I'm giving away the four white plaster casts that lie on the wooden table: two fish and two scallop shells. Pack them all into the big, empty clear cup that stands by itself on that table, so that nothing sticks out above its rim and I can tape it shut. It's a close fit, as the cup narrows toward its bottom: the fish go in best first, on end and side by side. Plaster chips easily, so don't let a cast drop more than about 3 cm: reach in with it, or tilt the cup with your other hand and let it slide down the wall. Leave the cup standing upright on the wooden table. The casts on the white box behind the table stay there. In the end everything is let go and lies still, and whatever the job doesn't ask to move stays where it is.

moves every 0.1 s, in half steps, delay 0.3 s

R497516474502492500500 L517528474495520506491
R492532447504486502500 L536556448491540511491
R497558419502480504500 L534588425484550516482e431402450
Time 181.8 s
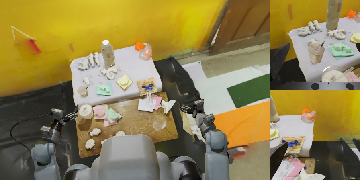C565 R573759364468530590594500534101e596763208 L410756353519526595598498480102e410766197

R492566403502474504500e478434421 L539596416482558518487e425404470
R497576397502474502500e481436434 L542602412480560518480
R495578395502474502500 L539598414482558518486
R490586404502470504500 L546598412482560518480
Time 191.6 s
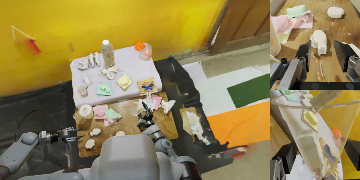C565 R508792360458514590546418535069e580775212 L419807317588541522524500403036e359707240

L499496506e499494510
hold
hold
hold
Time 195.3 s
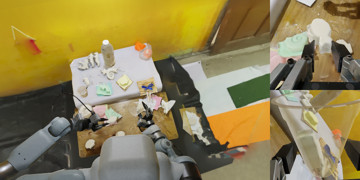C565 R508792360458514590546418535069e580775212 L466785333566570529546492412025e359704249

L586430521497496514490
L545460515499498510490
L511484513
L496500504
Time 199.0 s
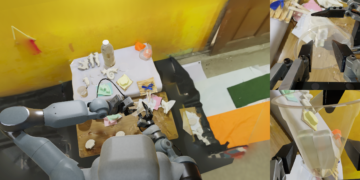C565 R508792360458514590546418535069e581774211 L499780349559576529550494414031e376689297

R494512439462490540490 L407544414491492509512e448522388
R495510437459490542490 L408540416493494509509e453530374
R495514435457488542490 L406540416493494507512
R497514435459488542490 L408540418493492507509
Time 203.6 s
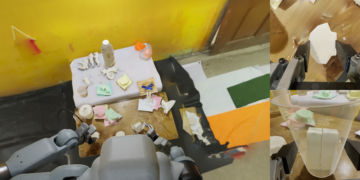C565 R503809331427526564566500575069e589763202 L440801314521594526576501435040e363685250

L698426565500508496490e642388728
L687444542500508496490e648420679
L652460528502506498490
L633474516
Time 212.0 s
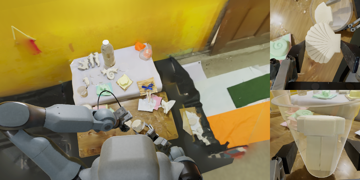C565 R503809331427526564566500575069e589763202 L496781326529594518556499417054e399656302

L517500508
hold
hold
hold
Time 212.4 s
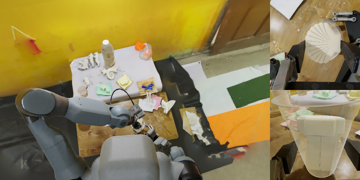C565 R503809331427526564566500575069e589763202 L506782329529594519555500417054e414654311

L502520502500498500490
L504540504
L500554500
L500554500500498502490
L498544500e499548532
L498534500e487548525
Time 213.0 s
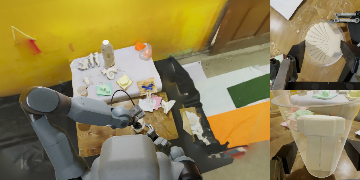C565 R503809331427526564566500575069e589763202 L506788330529594519556500417054e416657314

L502522498
L502514498
L500506502
Le492512503
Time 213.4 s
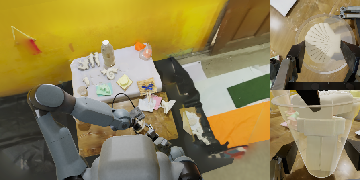C565 R503809331427526564566500575069e589763202 L506795330528594519557500418054e416664319

Le492510501
hold
hold
hold
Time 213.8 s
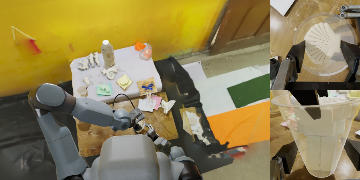C565 R503809331427526564566500575069e589763202 L506796330528594519557500418054e416666320

R500500500500500500526 L502498500500500500514
R500500500500500500526 L502498500500500500506
R500500500500500500523 L500500500500500500505
R502504498500500500509
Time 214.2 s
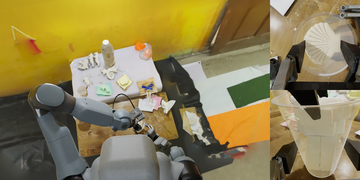C565 R503809331427526564566500575070e589763202 L506796330528594520557500418055e416667320

R502504498
R502504498
hold
hold
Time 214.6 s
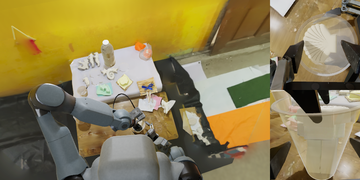C565 R503809331427525564566500575094e589763202 L506796330528594520557500417061e416666320

R516496486 L496472498
R533490471 L494444495
R551482455511500513500 L468426501
R562480448522500524500 L438430501
R570500443523500527500 L425448506
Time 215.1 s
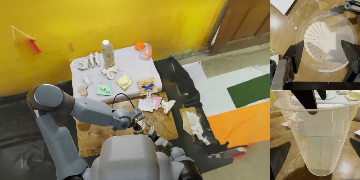C565 R506808329427525564566500575094e590760200 L505791330528594519557500418061e411664316

R570502445523500527500 L429464502e440464421
R544510466513502513500 L458482500e475470453
R515516488e489502493 L484492500
Re487504495
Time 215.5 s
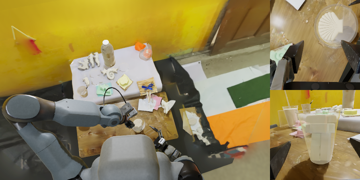C565 R518802318424497565565500576094e592754196 L492780331529594519557500417061e400658305

hold
hold
hold
hold
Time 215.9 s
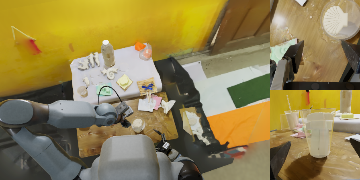C565 R520804317425496566566500575094e592754196 L490779331528594520557500418061e397655300

hold
hold
hold
hold
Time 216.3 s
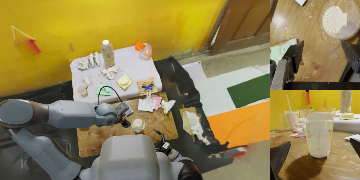C565 R520804316425496566566500575094e592754195 L490779331528594520557500418061e398655300

hold
hold
hold
hold
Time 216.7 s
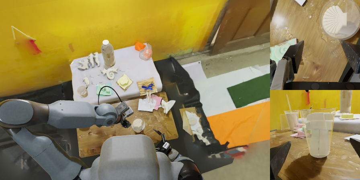C565 R520804316425496566566500575094e592754195 L490779331528594520557500418061e398655300

hold
hold
hold
hold
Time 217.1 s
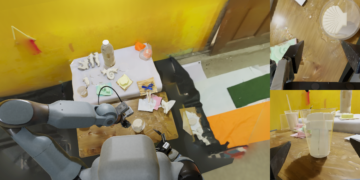C565 R520804316425496566566500575094e592754195 L490779331528594520557500418061e398655300

done
